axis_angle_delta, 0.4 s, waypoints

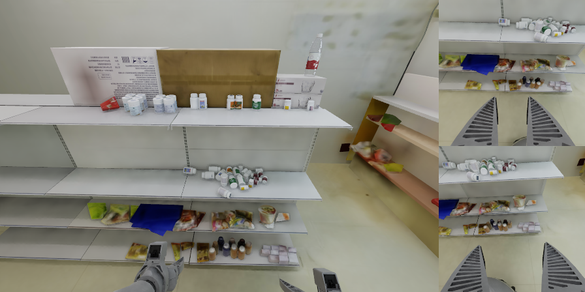R 351 -258 130, 67 1 -74, -1 -100 -2, 119. L 405 194 167, 67 -2 -74, -1 -100 2, 61. Base. Camera 59 24 855, 86 0 -50, 0 -100 0

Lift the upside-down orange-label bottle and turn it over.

left position: 0.0 0.0 0.0; gripper: 6.1
base: 1.9 -0.2 0.2
